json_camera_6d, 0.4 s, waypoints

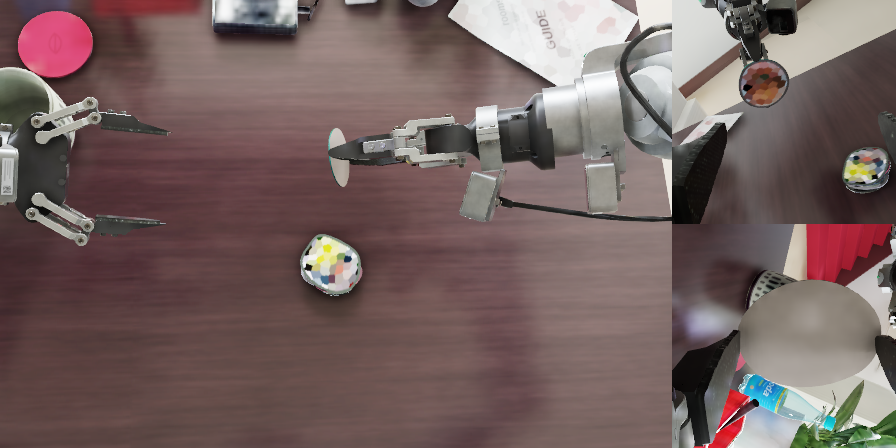R 11 -66 723, -96 9 26, -26 2 -96, 69. L -155 -41 670, 97 7 24, -10 99 10, 75. Camera 872, 8 -24 -97
{"right": {"position": [0.011, -0.066, 0.723], "rotation": [0.091, 0.996, -0.006, -0.262, 0.018, -0.965], "gripper": 0.069}, "left": {"position": [-0.155, -0.041, 0.670], "rotation": [0.231, 0.116, -0.966, -0.098, 0.991, 0.096], "gripper": 0.075}}

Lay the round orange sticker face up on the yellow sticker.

{"right": {"position": [-0.029, -0.054, 0.692], "rotation": [0.035, 0.999, 0.018, 0.016, 0.018, -1.000], "gripper": 0.059}, "left": {"position": [-0.112, -0.048, 0.675], "rotation": [-0.005, 0.023, -1.000, 0.006, 1.000, 0.022], "gripper": 0.074}}
